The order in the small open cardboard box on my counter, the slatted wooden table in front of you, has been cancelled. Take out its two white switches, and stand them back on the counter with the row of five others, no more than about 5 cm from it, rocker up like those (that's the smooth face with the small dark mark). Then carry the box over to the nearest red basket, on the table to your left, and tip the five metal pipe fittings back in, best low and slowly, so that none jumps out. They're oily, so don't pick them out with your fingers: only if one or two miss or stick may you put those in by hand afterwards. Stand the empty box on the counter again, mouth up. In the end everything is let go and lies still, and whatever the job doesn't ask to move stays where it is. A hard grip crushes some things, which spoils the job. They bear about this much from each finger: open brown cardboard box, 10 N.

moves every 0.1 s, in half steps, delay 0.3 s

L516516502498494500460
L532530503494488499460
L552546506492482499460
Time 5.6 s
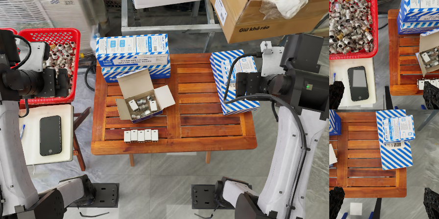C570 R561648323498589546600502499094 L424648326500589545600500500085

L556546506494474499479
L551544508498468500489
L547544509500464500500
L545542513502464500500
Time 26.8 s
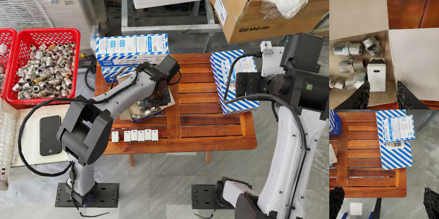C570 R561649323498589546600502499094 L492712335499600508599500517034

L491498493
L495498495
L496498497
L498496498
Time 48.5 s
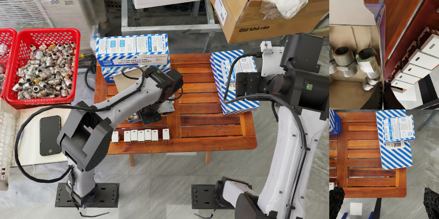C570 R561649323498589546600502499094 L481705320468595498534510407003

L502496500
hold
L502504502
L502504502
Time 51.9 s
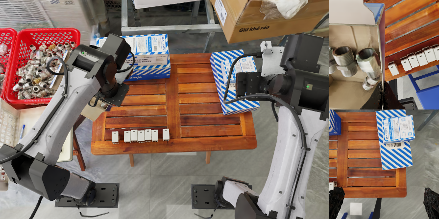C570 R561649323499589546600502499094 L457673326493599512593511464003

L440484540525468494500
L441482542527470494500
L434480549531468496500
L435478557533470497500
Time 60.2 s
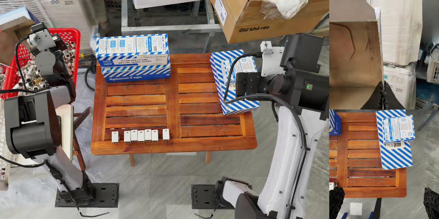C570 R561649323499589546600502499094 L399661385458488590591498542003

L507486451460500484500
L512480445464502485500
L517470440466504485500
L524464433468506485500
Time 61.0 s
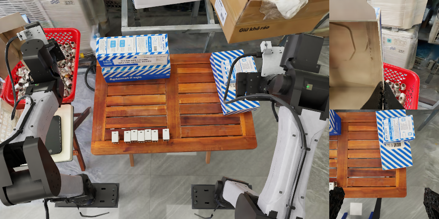C570 R561649323499589546600502499094 L402664370460534585591504541003

L554478437476518486500
L560480434475522488500
L555472441481520489500
L562464438483524491500
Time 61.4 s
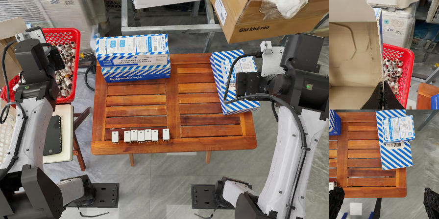C570 R561649323499589546600502499094 L409665359468554578594507534003

L566466435481528491500
L561468442483526493500
L567472441481530495500
L574476438481534495500
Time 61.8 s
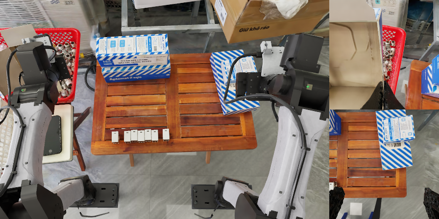C570 R561649323499589546600502499094 L417666351478566572597506524003

L562474446484530496500
L567474443484534498500
L571476442482536497500
L560472452488532498500
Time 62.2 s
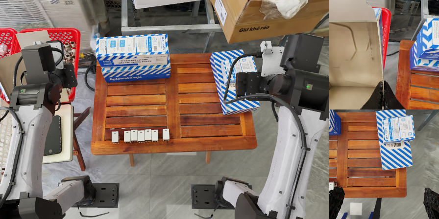C570 R561649323499589546600502499094 L426668344488576564599507510003

L564476451486534498500
L566480449484538500500
L579484447482546499500
L581490445480550501500
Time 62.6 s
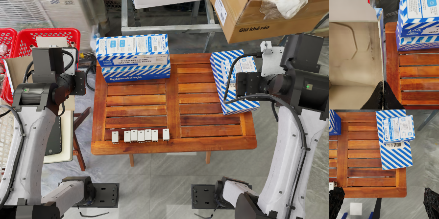C570 R561649323499589546600502499094 L433669339496583556600507497003

L574500448477550503500
L574506450475550504500
L569508454475550504500
L565508455477550507500
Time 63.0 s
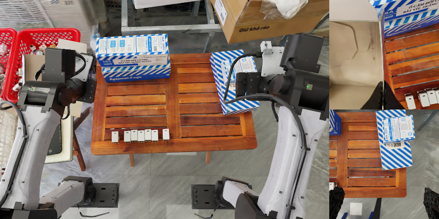C570 R561649323499589546600502499094 L445670332505588547596508474003

L561508458479550507500
L559510458478552509500
L554512461478552509500
L550514461480550511500
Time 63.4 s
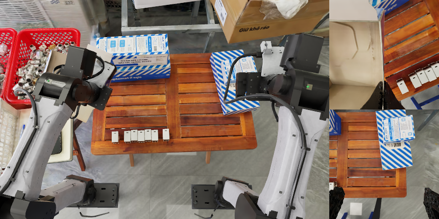C570 R561649323499589546600502499094 L456675327510595530585508448003

L544518464480550511500
L540520463482550514500
L533522468482550515500
L529526470483550518500
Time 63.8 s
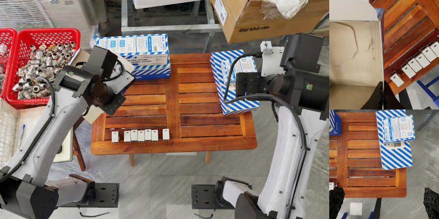C570 R561649323499589546600502499094 L464680324509598519571507430003

L522530473485548522500
L516536476486548524500
L507544479487546531500
L501548482487542531500
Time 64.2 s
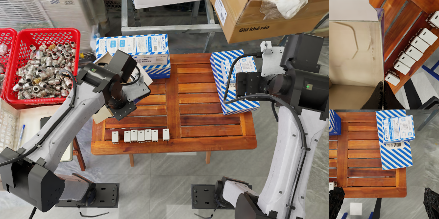C570 R561649323499589546600502499094 L471688320503600507549505413003

L494538485490532527500
L488536488493522523500
L487532492495516519500
L489530492495512518500
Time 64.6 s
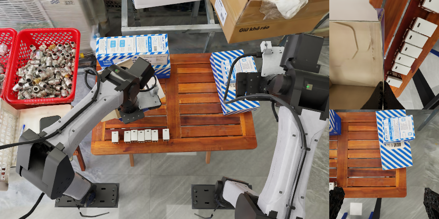C570 R561649323499589546600502499094 L474696318491600502531504405003

L491526495496510516500
L491520495498508514500
L489518494498506514500
L489516492496506512500
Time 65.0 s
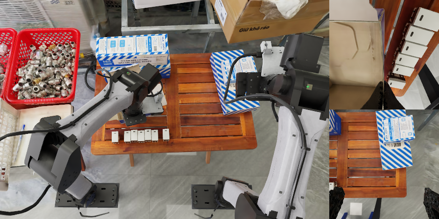C570 R561649323499589546600502499094 L474701318484599501525505403003

L489516492496506512500
L489516492496506512500
L489510492496506512500
L489506492497504510500
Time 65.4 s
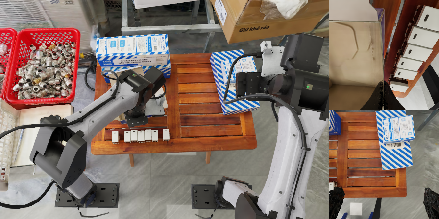C570 R561649323499589546600502499094 L474704318481598501523505403003

L487500492497504508500
L489496492497502506500
L489496490495502505500
L489496490495502505500
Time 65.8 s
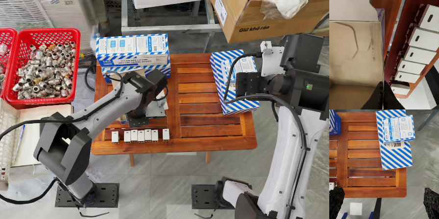C570 R561649323499589546600502499094 L474705318479598501522506403003

L489496490495502505500
L489498490495502503500
L489498490
L491498491
L493498493
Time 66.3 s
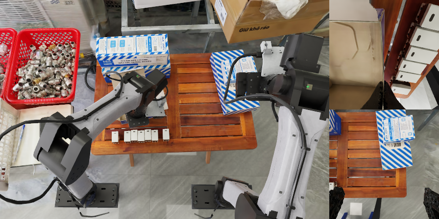C570 R561649323499589546600502499094 L474705318478598501521506402003

L495498495
L496498497
hold
hold
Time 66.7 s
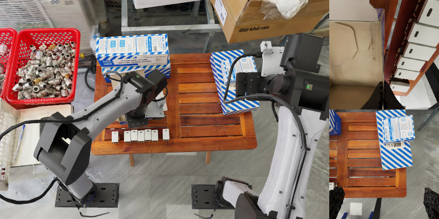C570 R561649323499589546600502499094 L473705317477597500520505402003

hold
L503514508502500498500
L508528517503500494500
L511540524503502492500
L518544529505502491500
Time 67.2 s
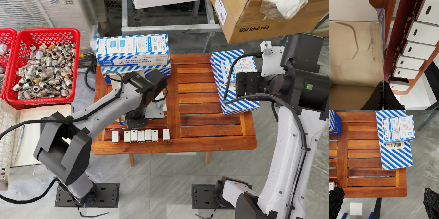C570 R561649323499589546600502499094 L473706316476597499520504402003

L518544531505500491500
L518534529506498489500
L516528527506498489500
L515526522505498491500
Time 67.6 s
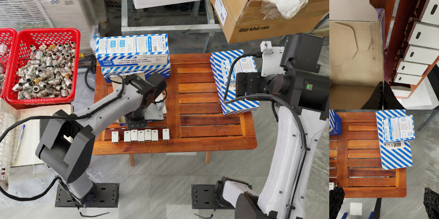C570 R561649323499589546600502499094 L473710317476597499518503402003

L515528518505498491500
L516530516503498492500
L516526516503498492500
L515522518503498492500
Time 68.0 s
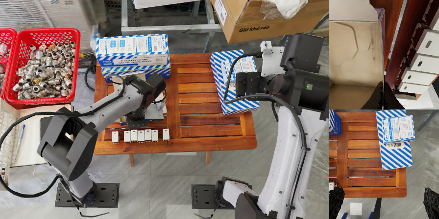C570 R561649323499589546600502499094 L473713318477597500518504402003

L516522516503498492500
L514518516503498492500
L512516514503498492500
L512514514503498492500
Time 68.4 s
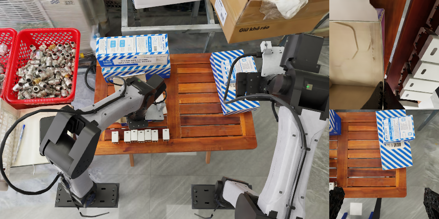C570 R561649323499589546600502499094 L473715319477597500518504402003

L512512514503498492500
L512510514503498492500
L512510514503498492500
L510510512503498494500
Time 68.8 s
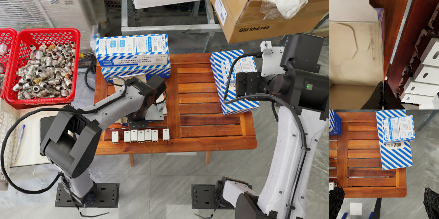C570 R561649323499589546600502499094 L473716319478598500518504402003

L507508507
L506504503
L504502499
hold
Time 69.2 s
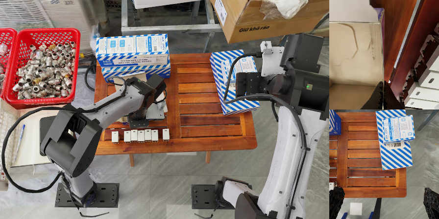C570 R561649323499589546600502499094 L474717321479598502519506402003

hold
L502500498498500498515
L500500498498500500515
L500500498500500500509
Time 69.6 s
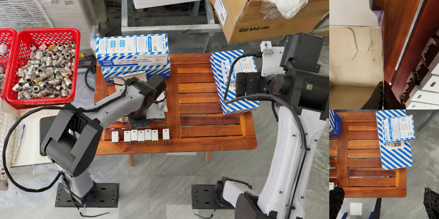C570 R561649323499589546600502499094 L475717321480598502519506402003

hold
hold
hold
L500474500
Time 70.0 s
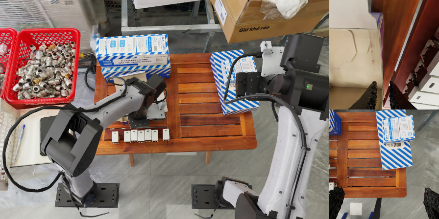C570 R561649323499589546600502499094 L475717320480598501519505402018

L498450500
L496410497500496498500
L498374498501492492500
L493356491503482482500
L486354482502474474500
L480370469500466472500
L481382465498464469500
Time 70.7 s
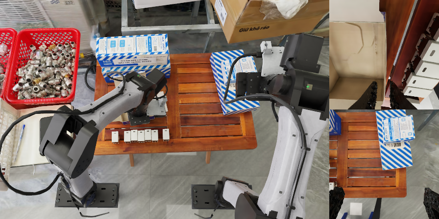C570 R561649323499589546600502499094 L476703322486599503523506403018

L489416468497474477500
L495442477498484486500
L501464482497492492500
L502472488499494494500
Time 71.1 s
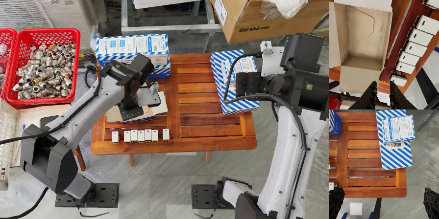C570 R561649323499589546600502499094 L473690320497600502536503407018

L503472494503494494500
L503472496503494494500
L500474498505496497500
L500480498
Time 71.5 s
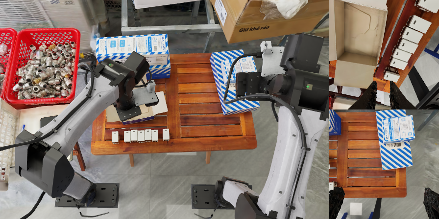C570 R561649323499589546600502499094 L473689318499600499538500408018

L498488498
hold
hold
hold
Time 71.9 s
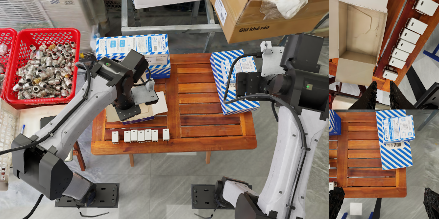C570 R561649323499589546600502499094 L473686318500600501540501408018

hold
hold
hold
hold
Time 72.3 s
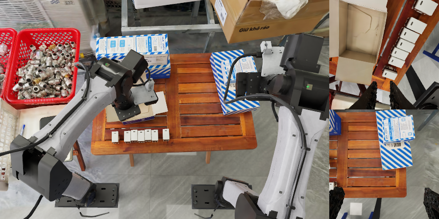C570 R561649323499589546600502499094 L473686318500600501540501408018

hold
hold
hold
hold
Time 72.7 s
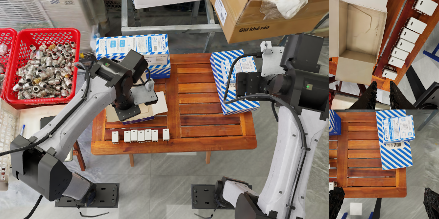C570 R561649323499589546600502499094 L473686318500600501540501408018

hold
hold
hold
hold
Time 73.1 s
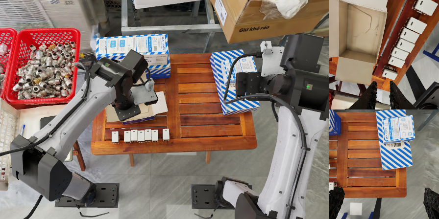C570 R561649323499589546600502499094 L473686318500600501540501408018

done
